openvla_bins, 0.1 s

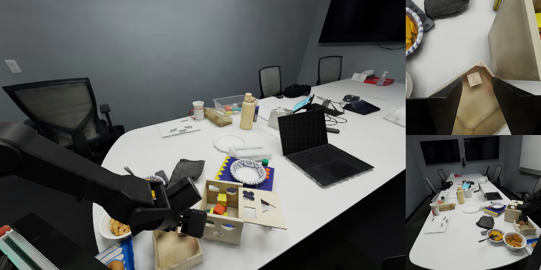R -73 260 471, 16 51 85, 97 9 -24, 43. Camera 567, -3 -85 -52

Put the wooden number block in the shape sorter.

128 132 131 128 128 128 128
